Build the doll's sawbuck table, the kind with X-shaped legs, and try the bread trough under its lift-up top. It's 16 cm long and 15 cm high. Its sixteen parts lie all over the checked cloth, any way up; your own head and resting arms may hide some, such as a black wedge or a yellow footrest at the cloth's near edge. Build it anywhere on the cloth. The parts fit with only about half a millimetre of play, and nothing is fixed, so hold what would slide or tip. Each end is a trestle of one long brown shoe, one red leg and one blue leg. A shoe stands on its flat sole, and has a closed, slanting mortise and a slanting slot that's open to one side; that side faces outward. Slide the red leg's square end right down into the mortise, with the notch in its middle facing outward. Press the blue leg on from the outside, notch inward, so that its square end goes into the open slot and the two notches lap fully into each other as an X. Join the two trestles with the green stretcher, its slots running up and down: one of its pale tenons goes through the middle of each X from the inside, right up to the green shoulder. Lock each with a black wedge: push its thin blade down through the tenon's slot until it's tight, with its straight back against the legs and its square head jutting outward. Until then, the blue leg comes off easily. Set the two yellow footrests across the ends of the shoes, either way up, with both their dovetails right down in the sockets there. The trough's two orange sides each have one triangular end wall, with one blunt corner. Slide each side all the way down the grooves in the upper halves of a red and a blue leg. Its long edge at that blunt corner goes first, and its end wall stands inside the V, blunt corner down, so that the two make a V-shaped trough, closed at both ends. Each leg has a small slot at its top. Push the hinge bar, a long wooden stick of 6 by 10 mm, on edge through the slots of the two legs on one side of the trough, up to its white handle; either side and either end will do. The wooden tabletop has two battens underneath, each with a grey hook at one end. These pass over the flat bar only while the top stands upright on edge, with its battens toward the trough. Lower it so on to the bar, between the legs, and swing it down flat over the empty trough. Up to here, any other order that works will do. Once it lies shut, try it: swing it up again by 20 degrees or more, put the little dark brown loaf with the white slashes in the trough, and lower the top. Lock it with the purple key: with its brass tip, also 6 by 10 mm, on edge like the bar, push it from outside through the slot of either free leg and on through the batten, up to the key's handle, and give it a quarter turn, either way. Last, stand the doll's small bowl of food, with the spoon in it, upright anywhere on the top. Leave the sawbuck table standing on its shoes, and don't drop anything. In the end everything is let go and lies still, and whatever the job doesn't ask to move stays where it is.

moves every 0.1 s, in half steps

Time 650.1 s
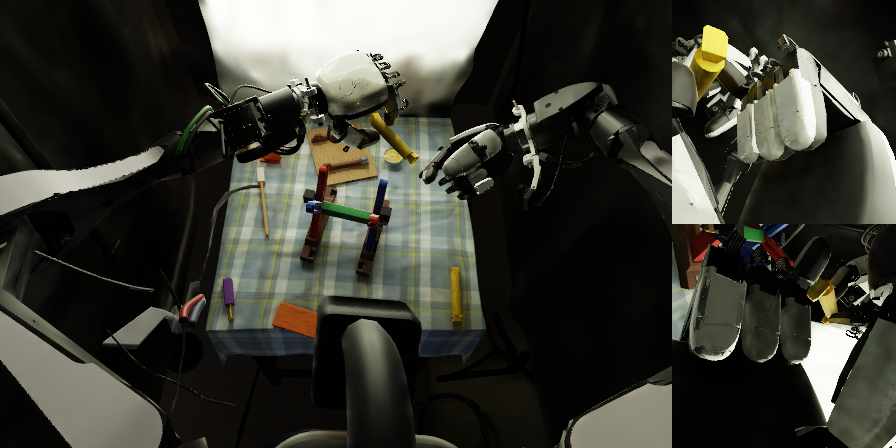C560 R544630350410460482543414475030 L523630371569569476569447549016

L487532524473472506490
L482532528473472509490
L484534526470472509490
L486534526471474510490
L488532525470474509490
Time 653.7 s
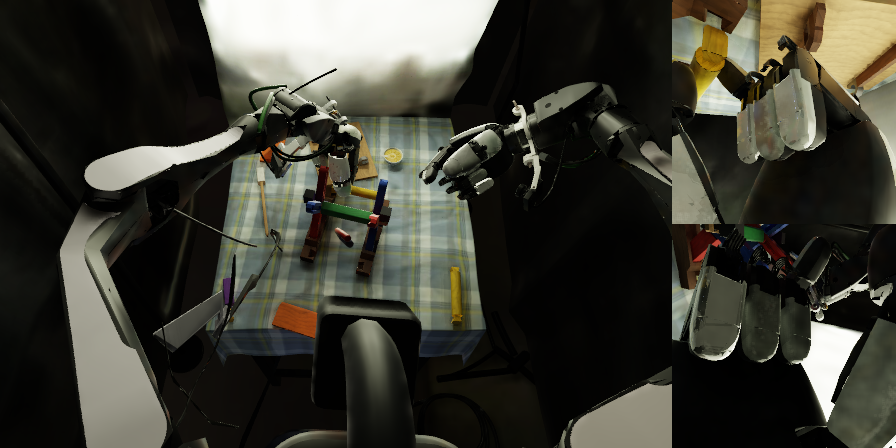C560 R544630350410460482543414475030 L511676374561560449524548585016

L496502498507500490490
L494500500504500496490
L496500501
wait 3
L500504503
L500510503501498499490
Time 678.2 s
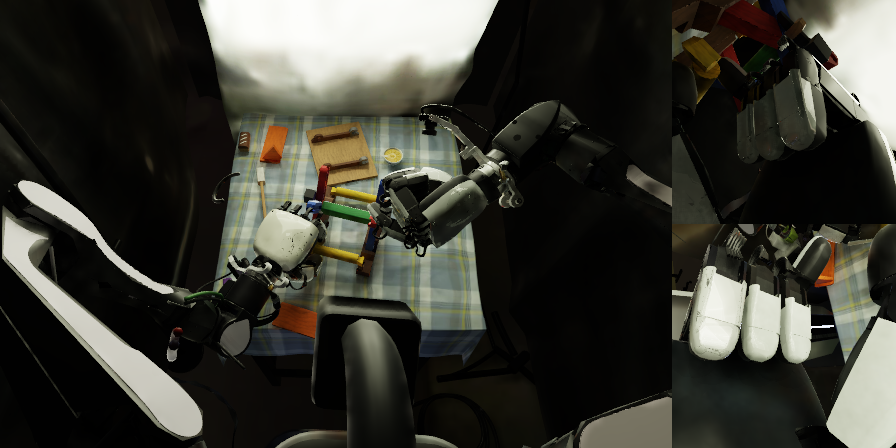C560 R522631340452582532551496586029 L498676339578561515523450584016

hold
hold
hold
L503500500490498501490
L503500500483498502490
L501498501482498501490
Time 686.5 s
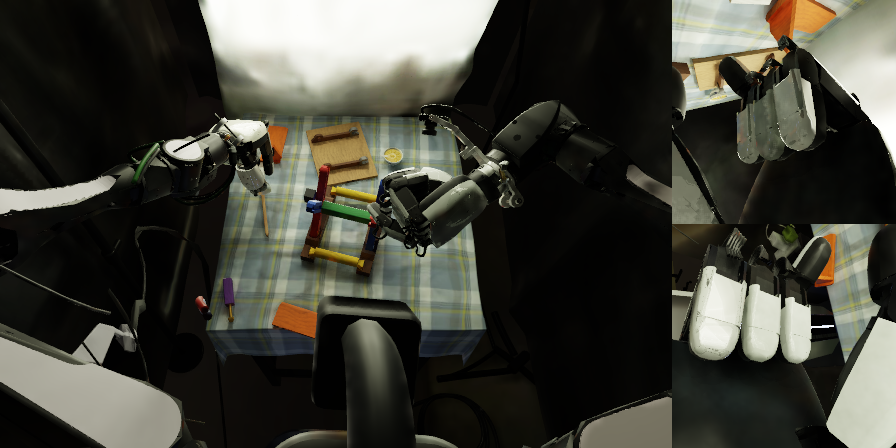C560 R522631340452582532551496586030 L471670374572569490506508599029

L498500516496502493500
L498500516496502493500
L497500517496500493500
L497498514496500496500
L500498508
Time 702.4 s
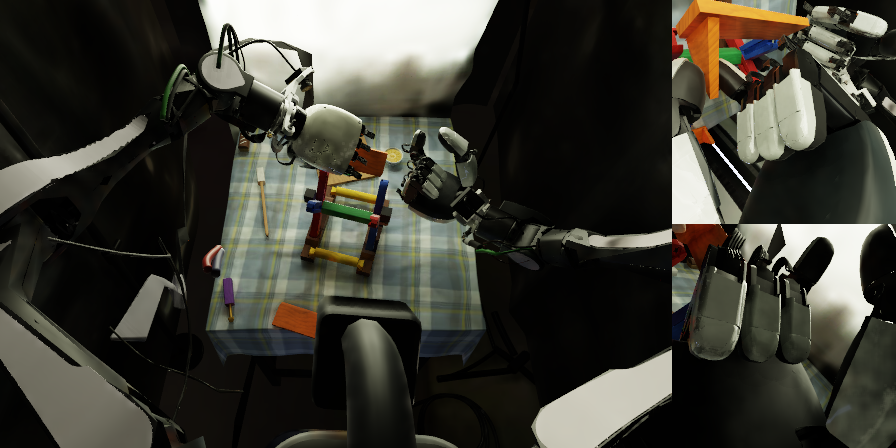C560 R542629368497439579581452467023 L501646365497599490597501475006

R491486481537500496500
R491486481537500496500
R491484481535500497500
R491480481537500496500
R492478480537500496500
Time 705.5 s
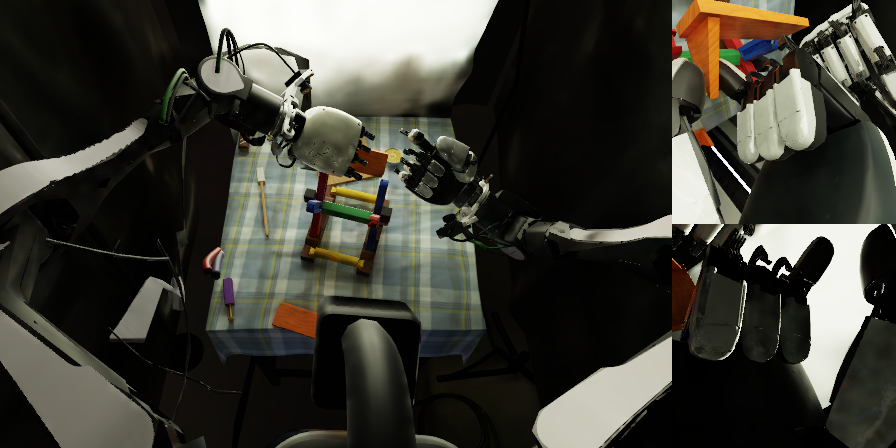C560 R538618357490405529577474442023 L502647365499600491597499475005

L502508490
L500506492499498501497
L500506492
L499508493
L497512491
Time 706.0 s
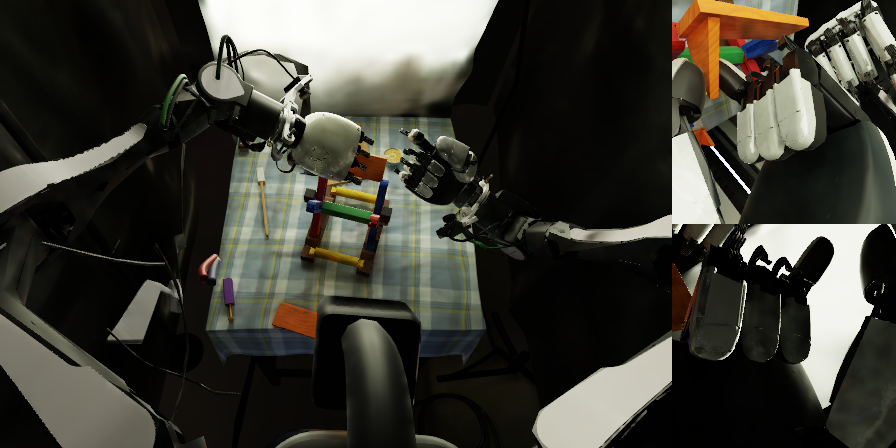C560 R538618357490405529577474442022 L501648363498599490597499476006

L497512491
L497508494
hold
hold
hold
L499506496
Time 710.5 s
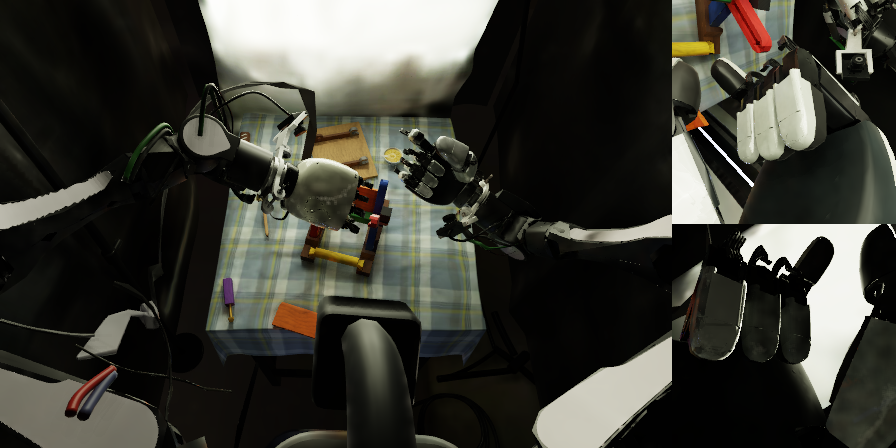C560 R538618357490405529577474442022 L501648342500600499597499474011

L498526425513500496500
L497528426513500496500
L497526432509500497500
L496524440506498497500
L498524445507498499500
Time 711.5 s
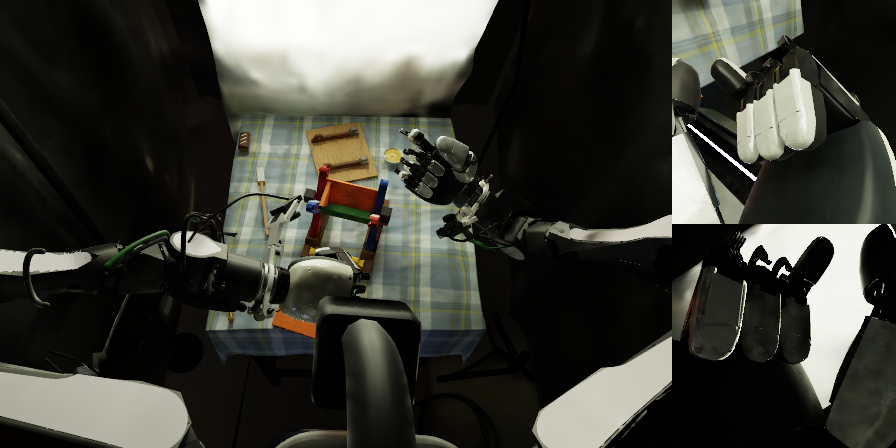C560 R538618357490405529577474442022 L501659317506598519596499471011

L501520460501500499500
L500522456499498499500
L501522460499498499500
L503522459
L504522461496500498500
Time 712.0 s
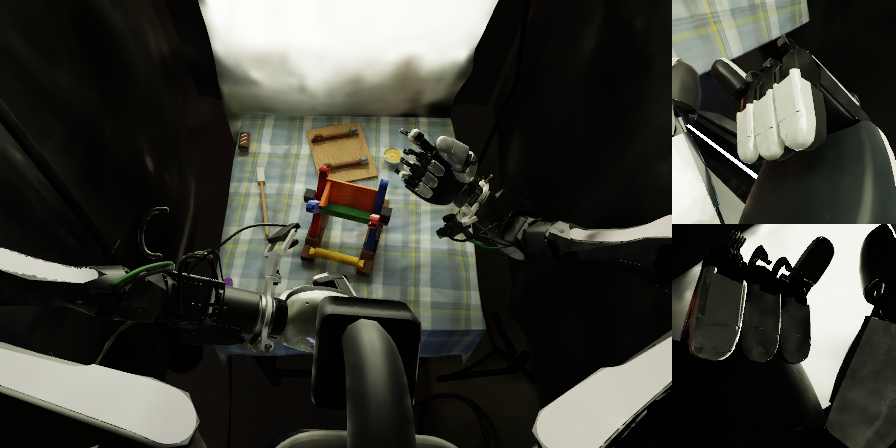C560 R538618357490405529577474442022 L501663310507597524596500471011

L504522463497500497500
L504522463497498497500
L504518466
L504514472496500498500
L505514485
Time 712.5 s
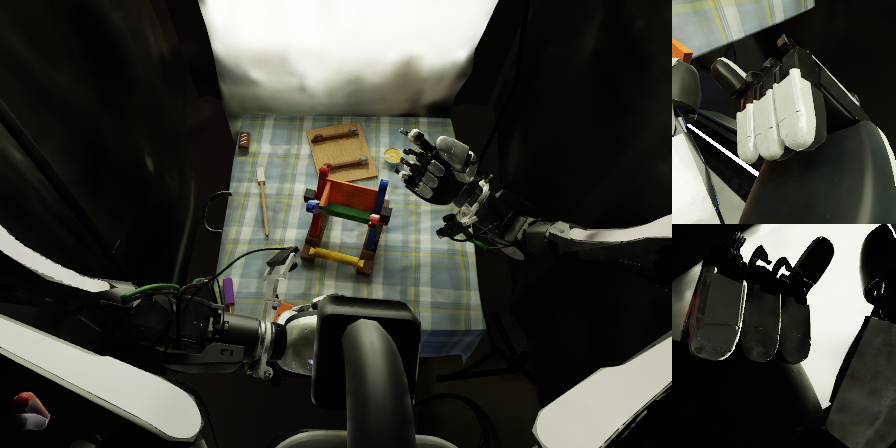C560 R538618357490405529577474442022 L500667305507597525596500471011

L503516492
L503516494
L501518499
L500518500
L500516500
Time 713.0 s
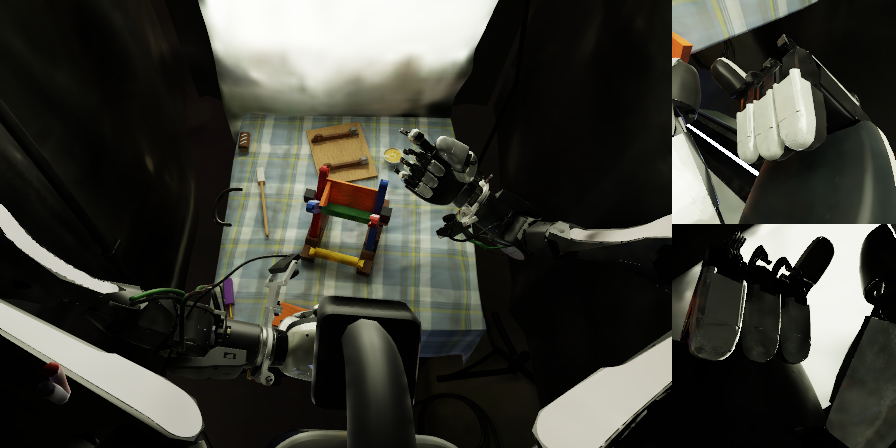C560 R538618357490405529577474442022 L501671303508597524596499471011

L500508500
hold
hold
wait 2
L501502499500498500513
L501502499500498500513
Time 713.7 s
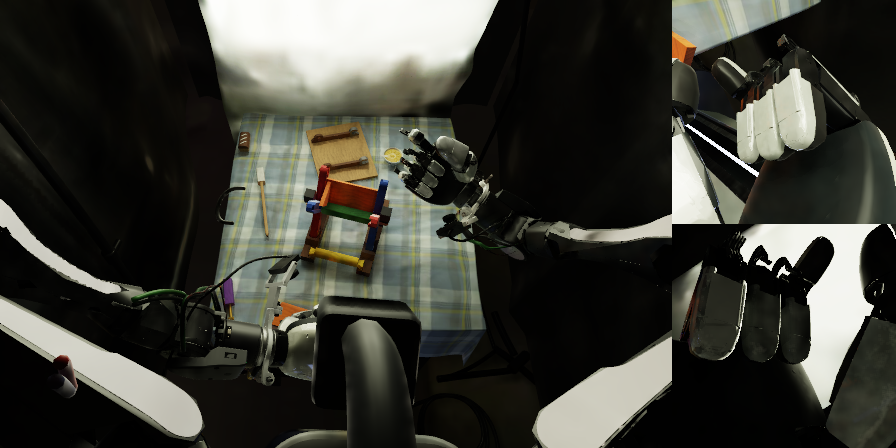C560 R538618357490405529577474442022 L501672303508597525596499471014

L500502497499500499510
L501500499500500500508
L500498500500500500506
L501500499500500500505
L500500500500500500505
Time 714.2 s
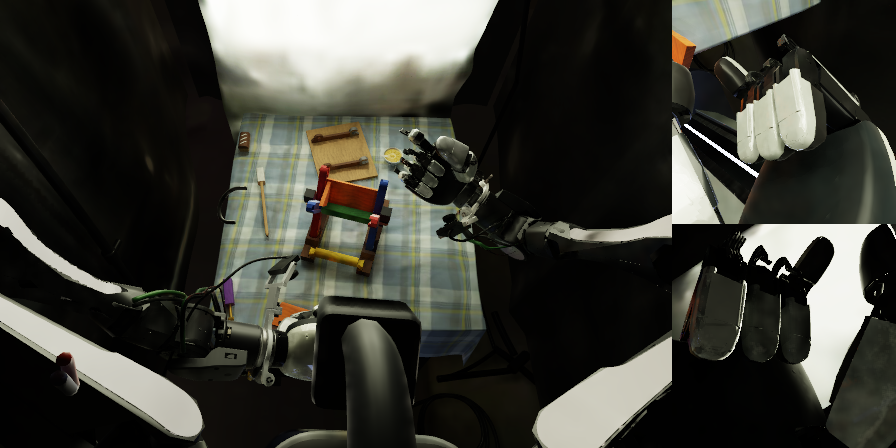C560 R538618357490405529577474442022 L501672303508597524596499472018

L501514504500500500505
L504524507501502499505
L504526507500500500505
L503522506500500500505
L503518503500500500505
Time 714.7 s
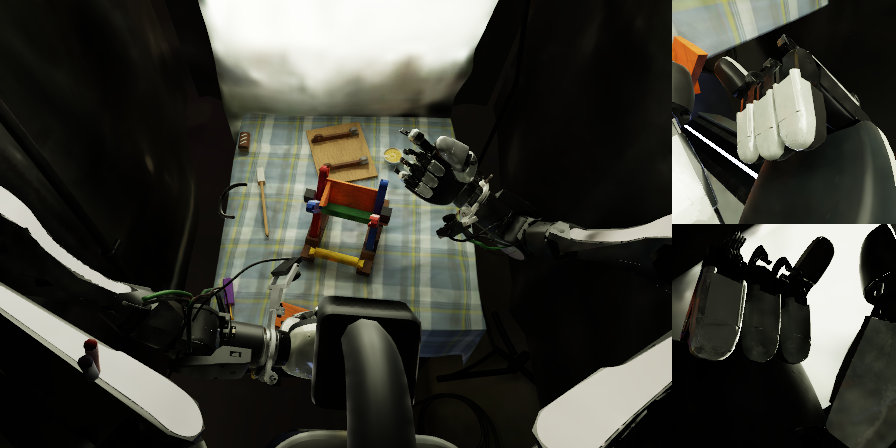C560 R538618357490405529577474442022 L501676305508596525596499471019

L501518504500500500505
L501516504500500500505
L501516504500500500505
L503516503
L503512503
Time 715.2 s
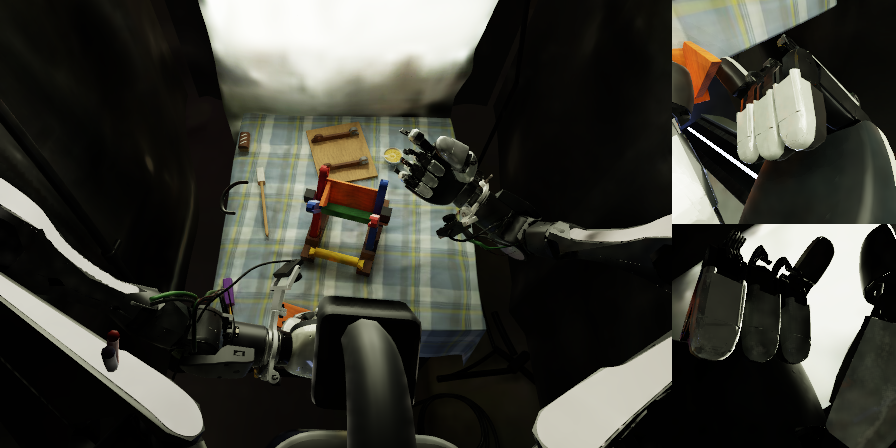C560 R538618357490405529577474442022 L502680306508596525596500471019

L501506501
hold
hold
hold
L500500500501500499479
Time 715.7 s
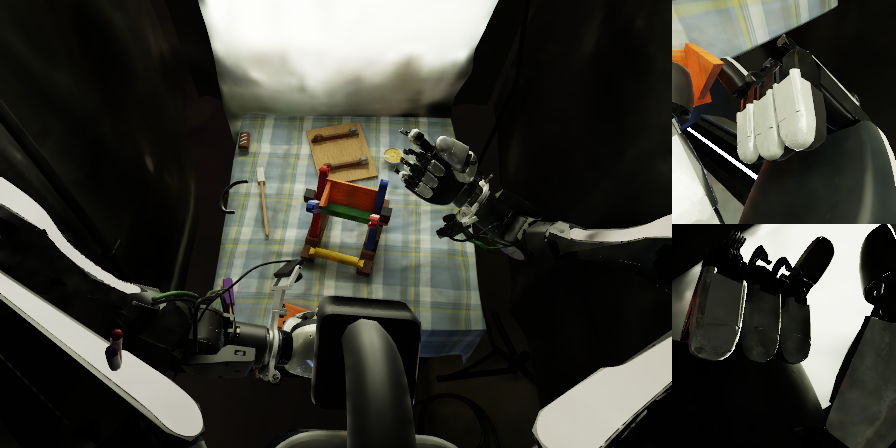C560 R538618357490405529577474442022 L502680306508596525596499471017

L500500500501500499479
L500500500500500500488
hold
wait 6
R506524492 L504474502
R512550486 L507448504497500500497
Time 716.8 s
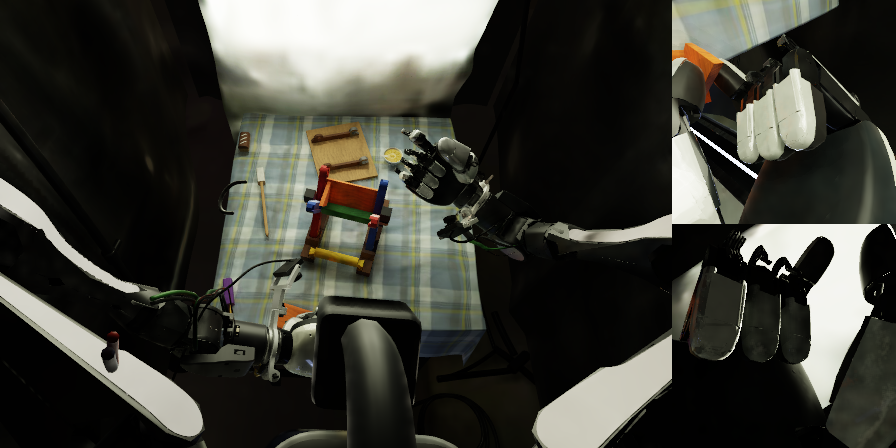C560 R539620356491404528577476441022 L502679306507597523596499472006

R536534491 L507452510496502501497
R557504499 L505466517499502501497
R569480501 L501482518500502503497
R566472506503504497500 L502484523496500504497
R555470506 L503480527494500505497
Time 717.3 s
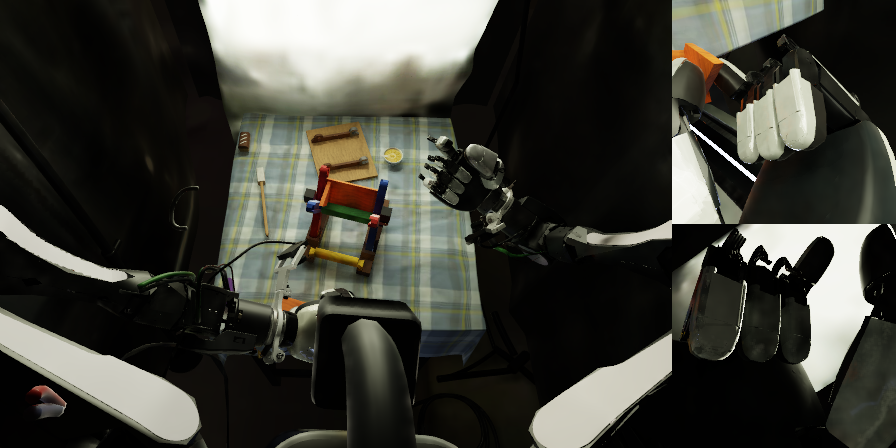C560 R551620356491405529578475442022 L503672308506599514596498472006

R531482504 L506474533498502504497
R516492502 L505476534500502506497
R506498500 L505478531498502504497
L508480529500502503497
L508482526497502503497
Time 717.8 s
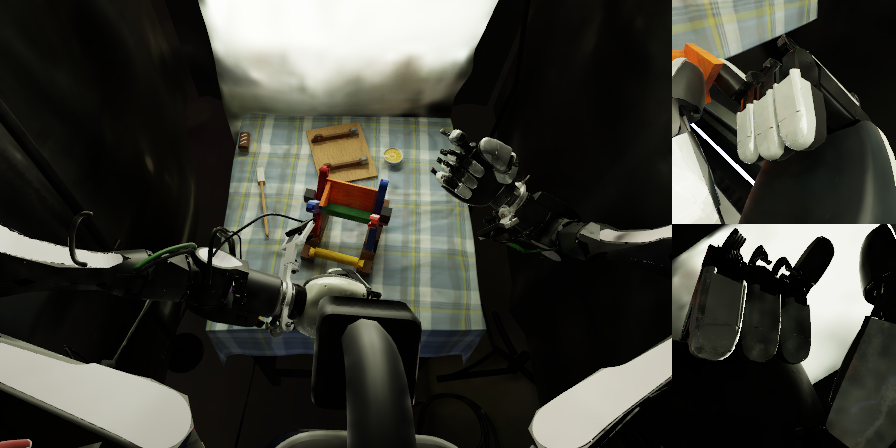C560 R554618356490404528577475441022 L505668312502600505596499473006

L511482523494504503497
L510482526497504503497
L510484526497504503497
L512482524493504504497
L512480527490502504497
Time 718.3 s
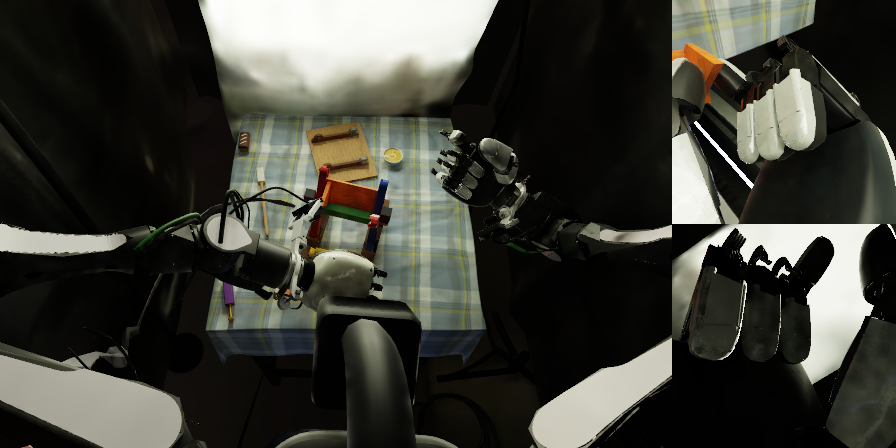C560 R554618356490405528577474441022 L506664317499600494596500474006

L513480532490504504497
L513482529489502505497
L517478533484502507497
L517476533481504506497
L516476534484504504497
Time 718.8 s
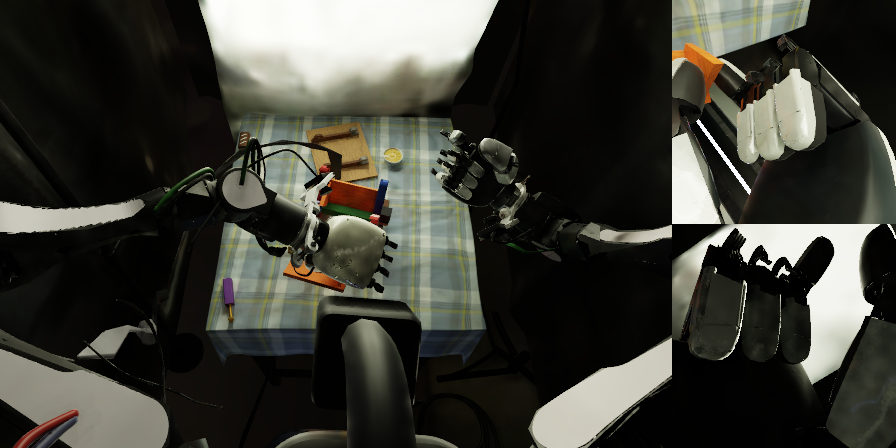C560 R554618356490405528577474441022 L509659323493597478596501473006

L511488523491502503497
L509492516493502504497
L508490512490502504497
L511488514491502503497
L509490516491500503497
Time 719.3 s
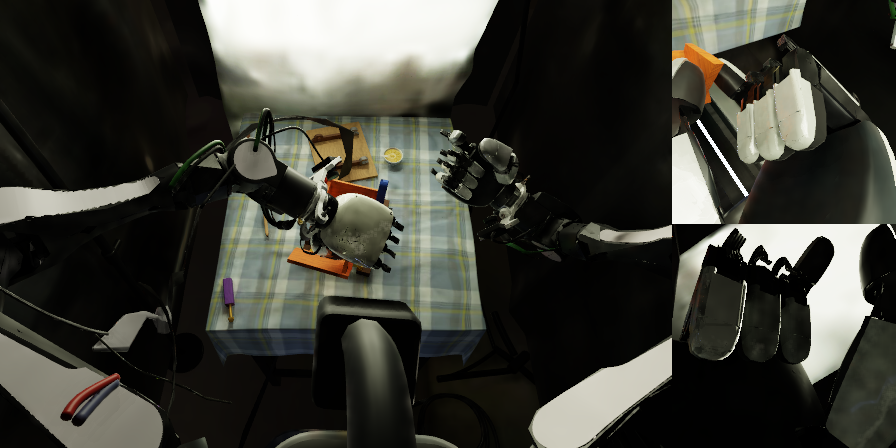C560 R554618356490405528577474441022 L511656327490595469596501473006

L508490514491500503497
L508490514491502503497
L507492513493502501497
L505496509
L504498502
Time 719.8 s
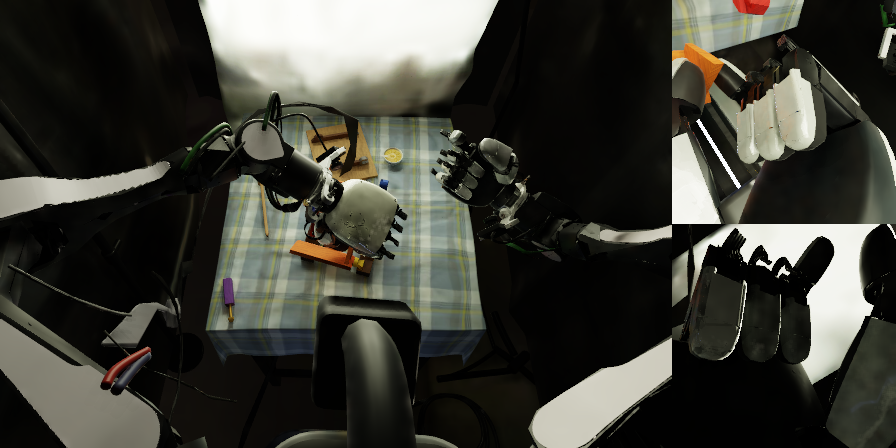C560 R554618356490405528577474441022 L512655329489593464596501473006

hold
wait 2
L507490510491500503497
L512482522483500505497
L515480527484500504497
L513482526487500504497
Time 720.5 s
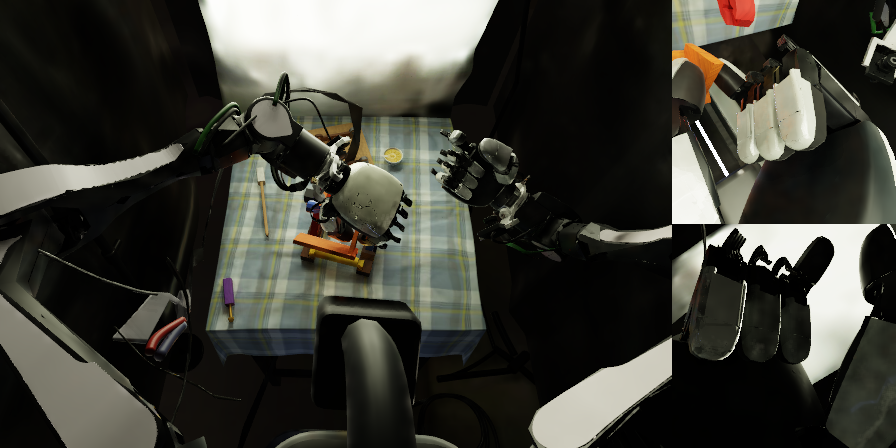C560 R554618356490405528577474441022 L513652333486588455596502473006

L517474533477500508497
L524466549470500509497
L524472546480500505497
L518486527490502504497
L511492512493502504497
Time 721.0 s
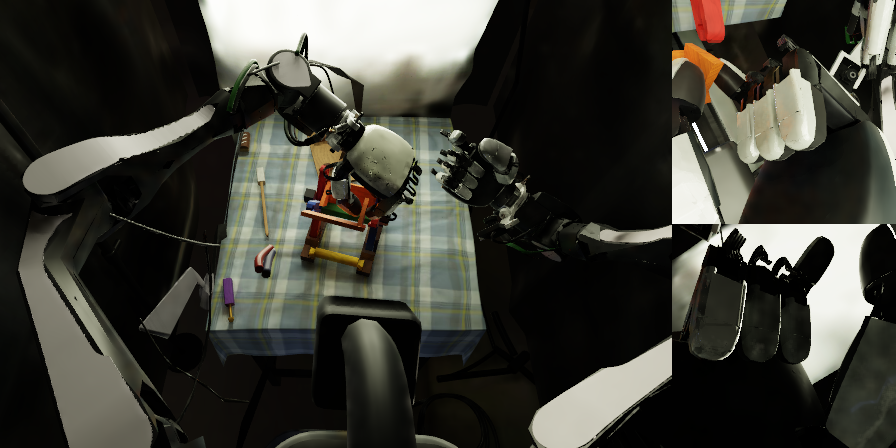C560 R554618356490405528577474441022 L516646341482579442597502474006

L510494510494502503497
L508494514496500501497
L508492514494500500497
L505496509
L503498503
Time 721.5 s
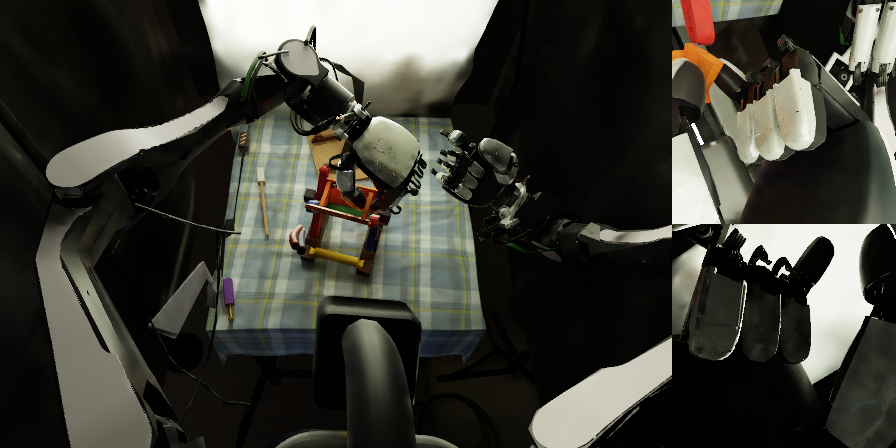C560 R554618356490405528577474441022 L518645343481576438596502473006

hold
hold
hold
L503506503
L504512504500498503497
L503510503
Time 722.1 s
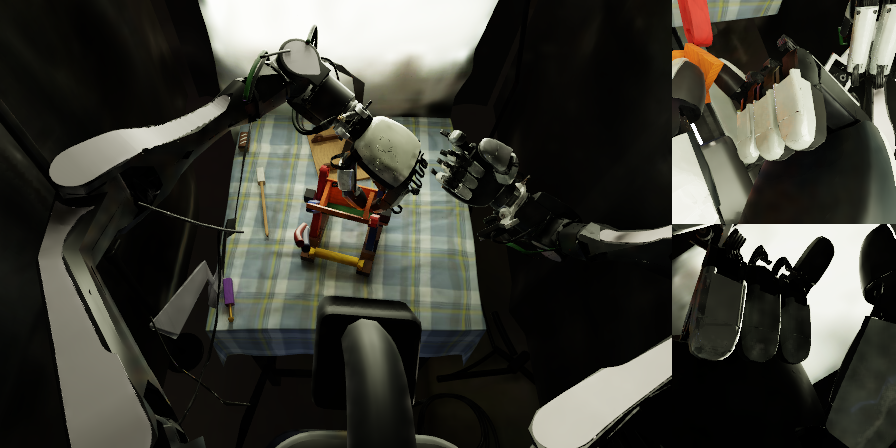C560 R554618356490405528577474441022 L518645343481576438596503473006

L503510503
L501512507
L501514507
L501514507
L500508506
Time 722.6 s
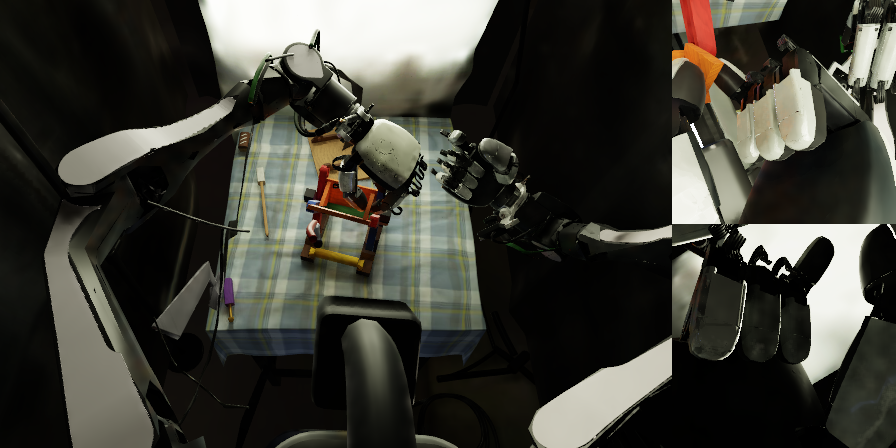C560 R554618356490405528577474441022 L519648344480575437596503473006

L500504503
L500504503
L500504503
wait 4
L501508507
L502516511
L502520511
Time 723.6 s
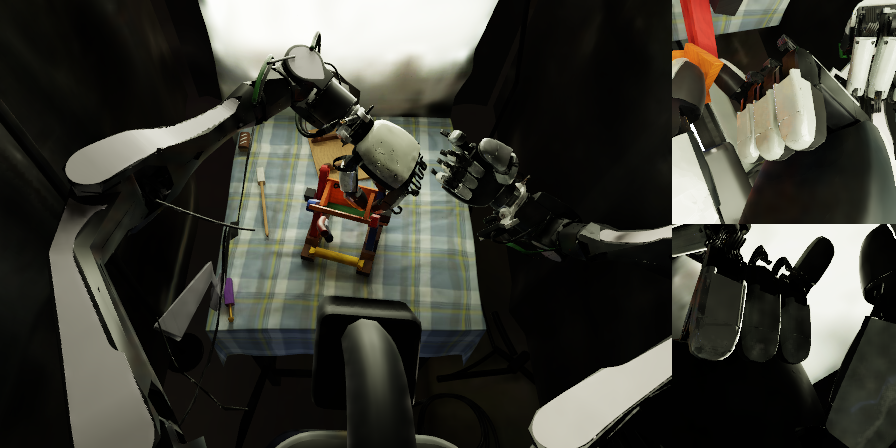C560 R554618356490405528577474441022 L519650346480576438596503473005

L504516510
L504516510
L504516510
L503514509
L504512507
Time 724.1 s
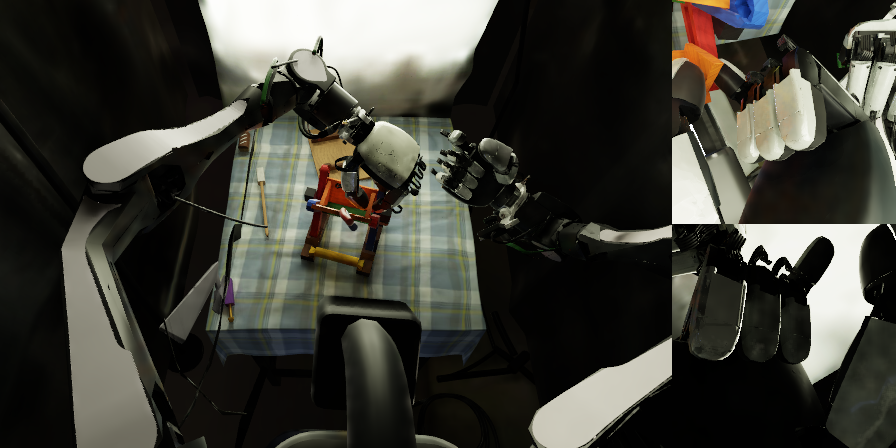C560 R554618356490405528577474441022 L520653348481576438596503473005

L503514506
L503518509
L502524511
L501528513
L501526513
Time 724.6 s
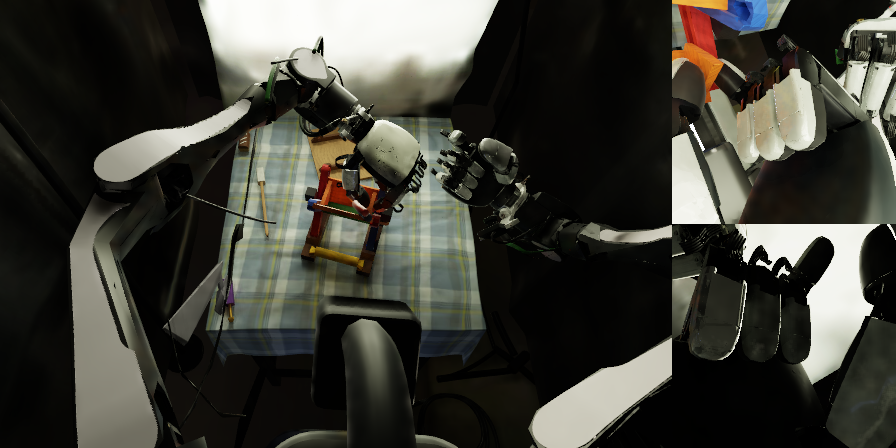C560 R554618356490405528577474441022 L520653348481574435596500472005

L501526513506498503497
L500526511507498504497
L500526511507498504497
L500526511507498504497
L500526511507498504497
L500526511507498504497
L498526513507496504497
L498526513507496504497
L498526513507496504497
L498526513507498504497
L498526513507498504497
L498526513508496506497
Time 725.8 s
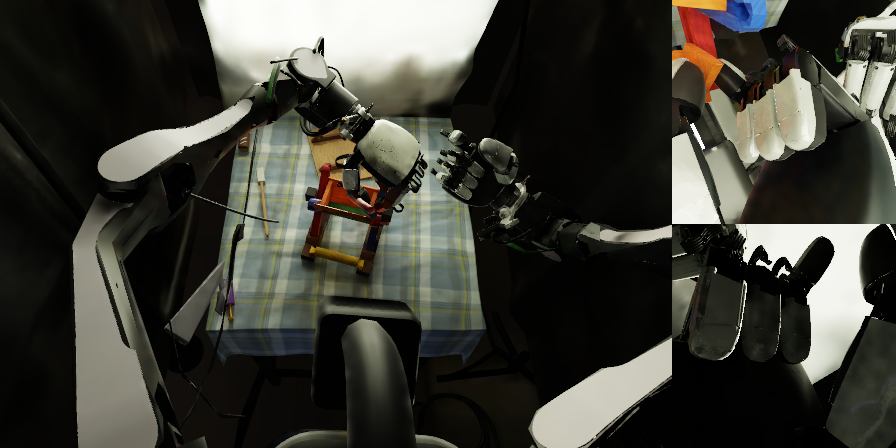C560 R554618356490405528577474441022 L520653348481573435596499471005

L500526511508496506497
L498526513508496506497
L497526514508496506497
L497526514507496504497
L497526514508496506497
L497514508506498503497
L497502506501500501497
L496504507
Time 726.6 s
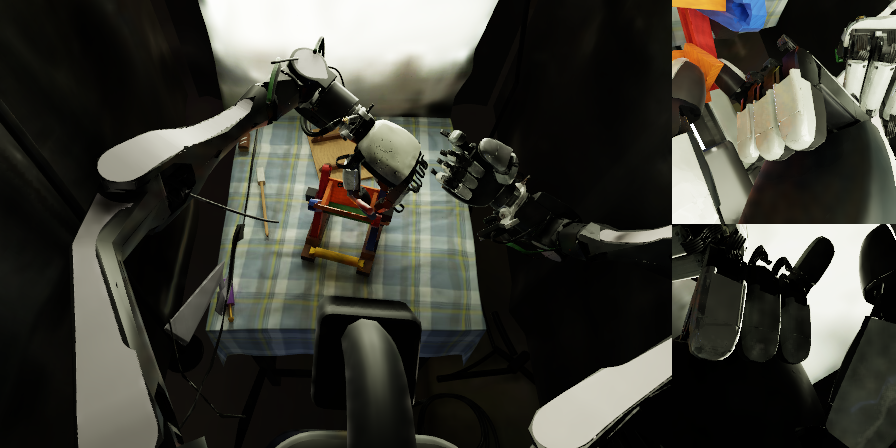C560 R554618356490405528577474441022 L521653348481574435596499471005

L497504506
L498504507
L498506507
L497504506
L498504504
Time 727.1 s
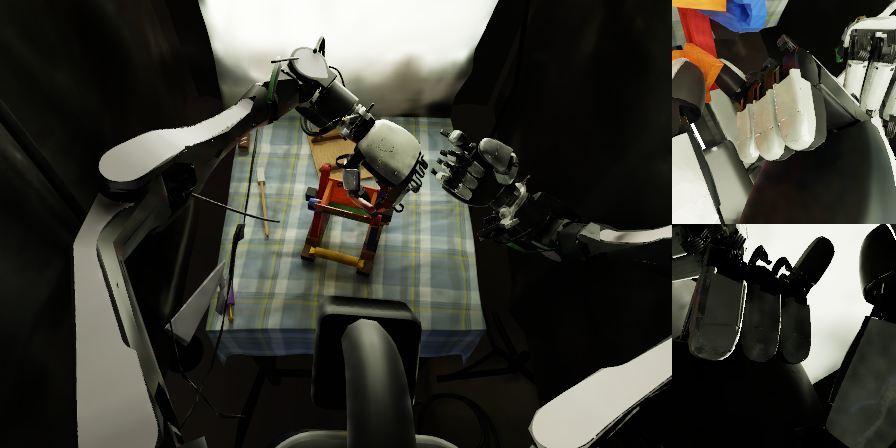C560 R554618356490405528577474441022 L521653349481573435596499471005

L498506504
L498506507
L498506507
L498504504
L497506506
L498506507
L498504507
L498506504503498500521
L498506504503498500521
L497504506501498501515
L497498500499500501510
L499498499500500500508
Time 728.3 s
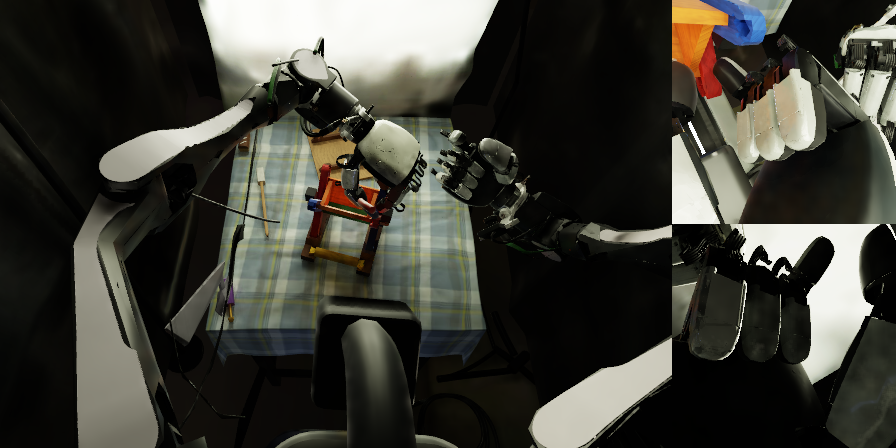C560 R554618356490405528577474441022 L521654350481575436596500472016

L499498499500500500506
L499498499499500501505
L499498499497500500505
L499498499499500499505
L500496497500500500505
L499496496499500501505
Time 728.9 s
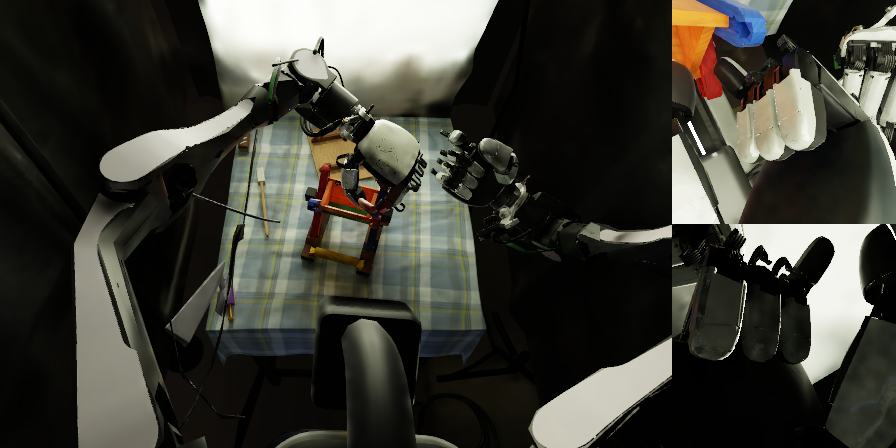C560 R554618356490405528577474441022 L521654350481575436596500472017

L497498497497500500505
L499498499499500499505
L499496499500500500505
L499496496499500501505
L499498496497500500505
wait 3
L499496499
hold
hold
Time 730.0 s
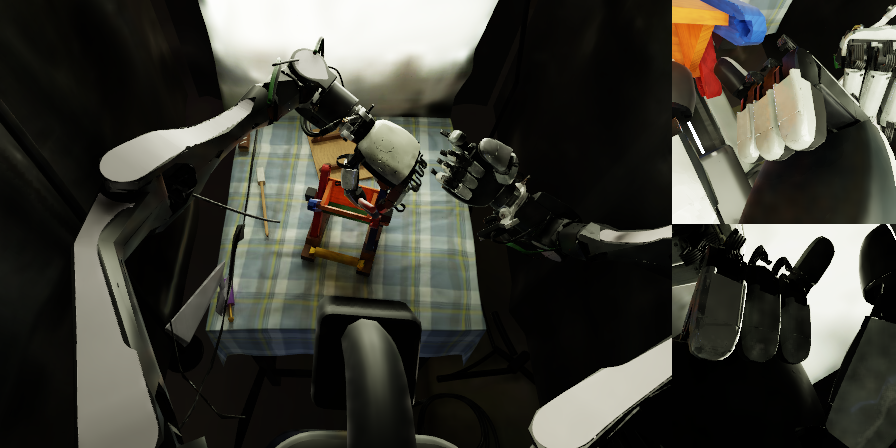C560 R554618356490405528577474441022 L521654350481574436596500472017

L499476499506502495516
L500452497509504489516
L475452515513496485513
L449468534516488482509
L441486533513484488507
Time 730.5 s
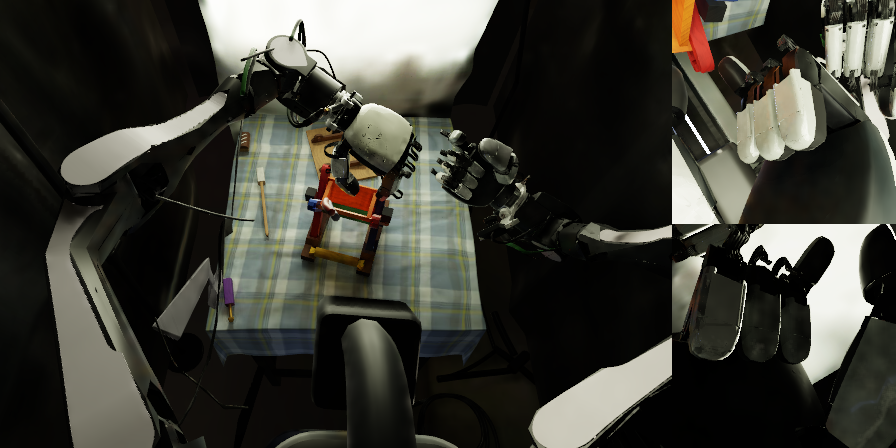C560 R554618356490405528577474441022 L518646351489581442596493472027

L435498536512482489505
L434502538515480486505
L438502533512480489505
L435502536514480492505
L434500540519478491505
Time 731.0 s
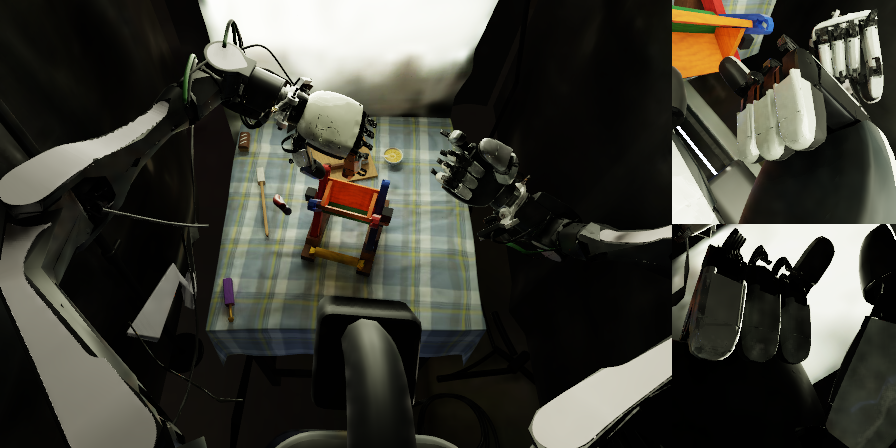C560 R554618356490405528577474441022 L503647362507589455598485486028

L444500531514482492505
L440500532516480493505
L438500536520480492505
L445500529516482493500
L441506531514480498500
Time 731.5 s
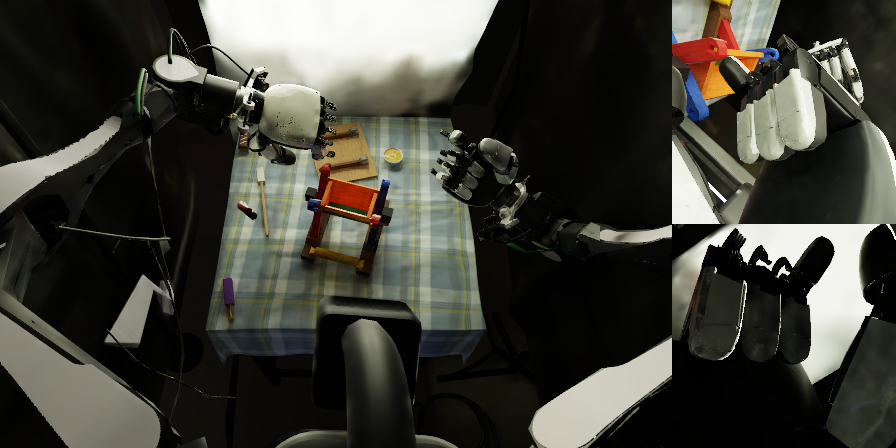C560 R554618356490405528577474441022 L490647371519594472598480498029

L438508536518480499500
L442508532517482501500
L440514532514482503500
L441520533514482506500
L438526536515480508500
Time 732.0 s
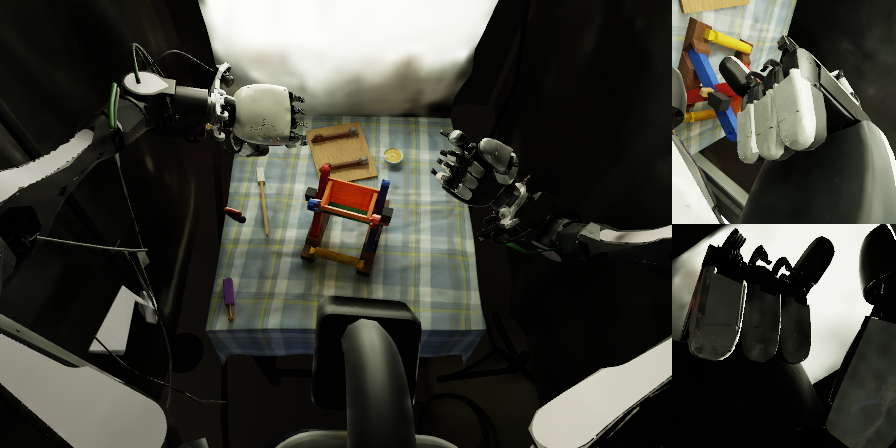C560 R554618356490405528577474441022 L477650380519598490598482509029

L457518524510486505500
L467534517505490509500
L471552519507494513500
L470562520507492516500
L478562515504494516500
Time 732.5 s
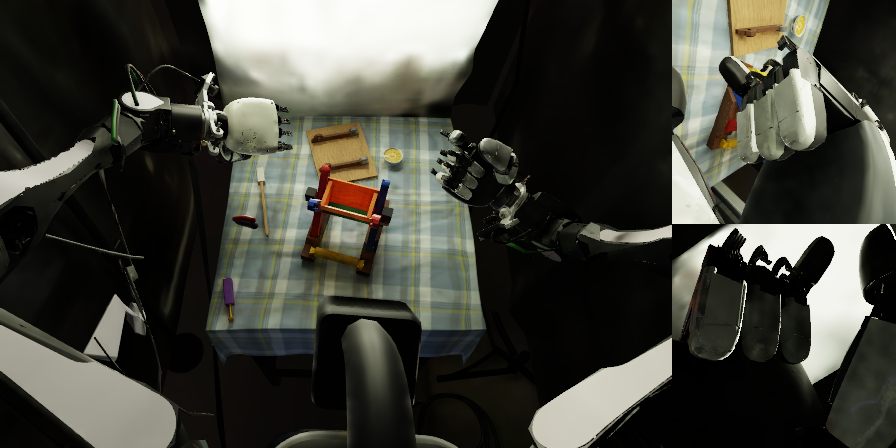C560 R554618356490405528577474441022 L468661385510600499598491515029

L488554508500496511500
L496546504500500508500
L497538506501500507500
L496532504
L499522501500498503500
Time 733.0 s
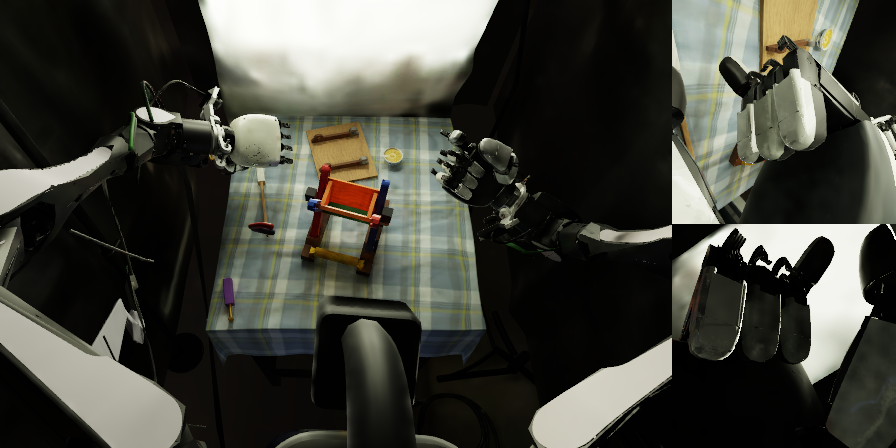C560 R554618356490405528577474441022 L466670386503600500599497516029

L499516501498498504500
L501514501
L501516501
L499518501500500503500
L499518501
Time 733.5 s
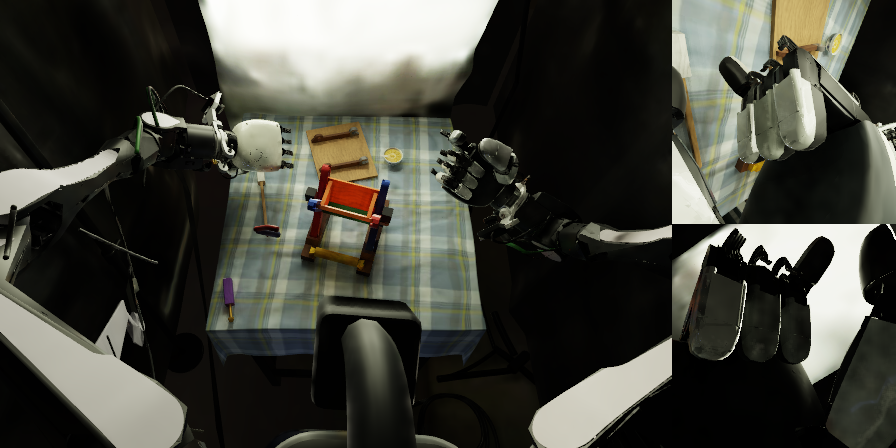C560 R554618356490405528577474441022 L466674387501600500599499517029

L500516500500500503500
L500508500
hold
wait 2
L500514500
L500524500
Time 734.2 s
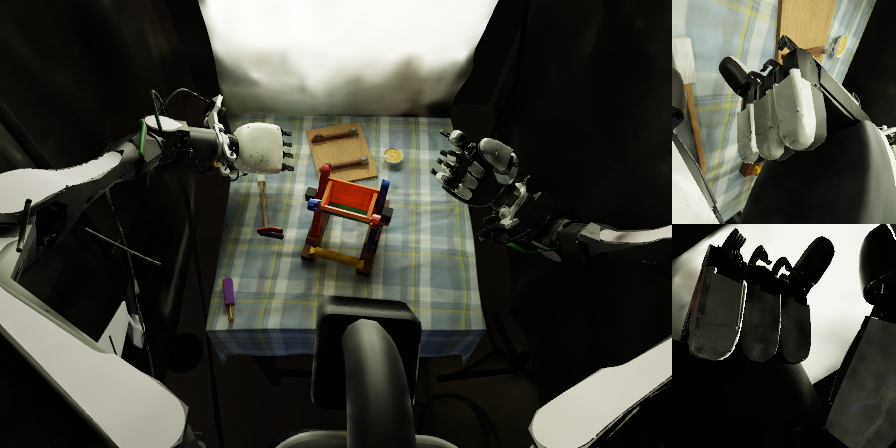C560 R554618356490405528577474441022 L465676387500600501599500517029

L500528497
L501522499
L500518500
L501516499
L501514499
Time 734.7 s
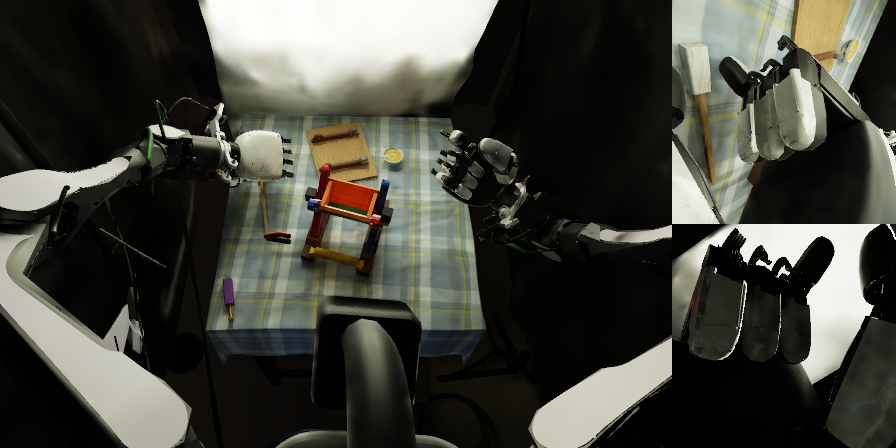C560 R554618356490405528577474441022 L465681387499600500598501517029

L501514499
L500516500
L501510499
L501504499
hold
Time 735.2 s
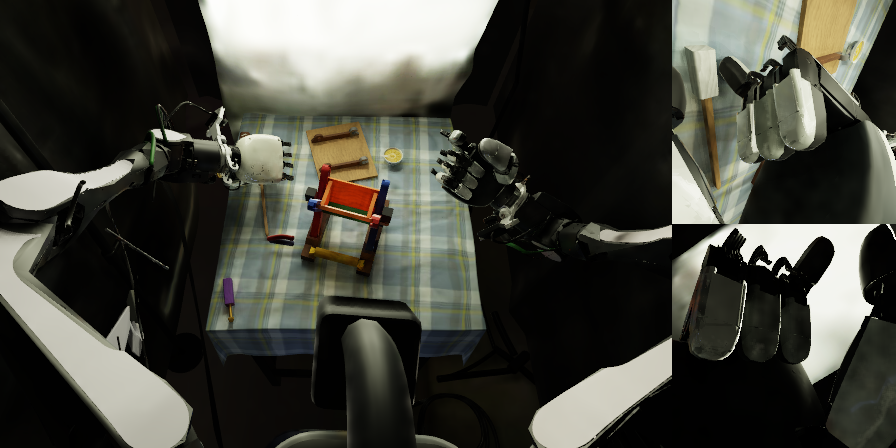C560 R554618356490405528577474441022 L465683387499600500598501517029

hold
hold
L503504500499500499469
L503508500499500499469
L501506499500500500482
L503504497500500500489
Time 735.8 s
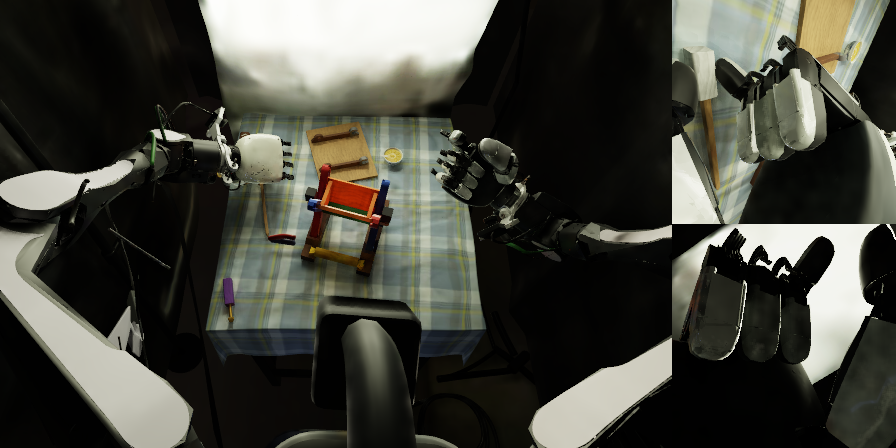C560 R554618356490405528577474441022 L465684387500600500598500517014

L503504497499500501489
L499504499499500501489
hold
L501504499
L503504497
L503504497
L503504497
L503504497
L503504497
L503504497
L503504497
L503504497
L503504497
L502478496503500497490
L502454493504498493490
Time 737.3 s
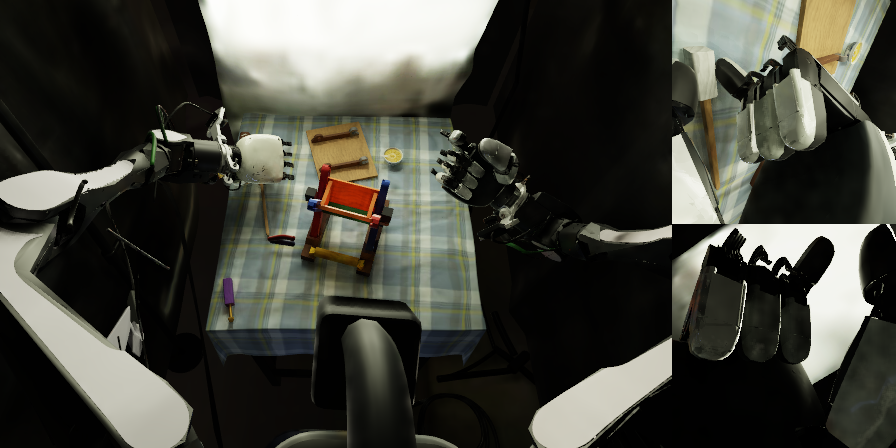C560 R554618356490405528577474441022 L466683387500600500598500517014

L494440481502484496490
L480434475500468500490
L474444472501462504490
L475452471501460504490
L478458471500460503490
